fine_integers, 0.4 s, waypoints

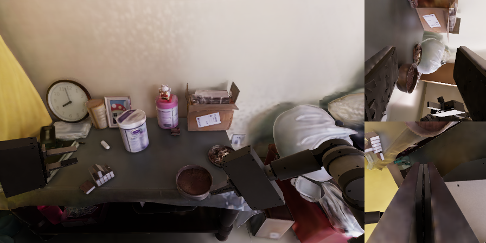R 421 -99 149, 14 73 -67, -40 -58 -71, 0. L 510 358 200, 61 -75 -26, 16 -20 97, 40. Base. Camera 145 0 583, 83 0 -56, 0 -100 0
42131,-9868,14934,-22382,5472,450,0,51034,35823,20024,17531,6167,4798,3968,0,0,0

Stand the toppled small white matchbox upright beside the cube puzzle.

42157,-9886,14957,-22378,5475,441,0,50978,35200,19309,20520,3250,6450,4005,-6,3,1
